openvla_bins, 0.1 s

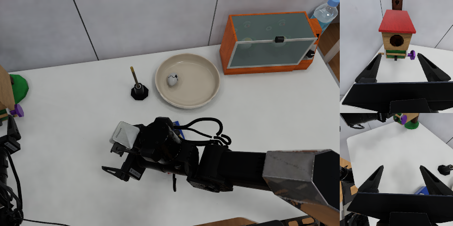R -124 82 560, -83 -5 55, 33 -84 43, 96. L -432 35 578, -42 -73 54, 91 -39 18, 96. Camera 673, 0 -45 -89

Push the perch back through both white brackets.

128 128 128 128 128 128 255 129 130 127 128 128 128 254
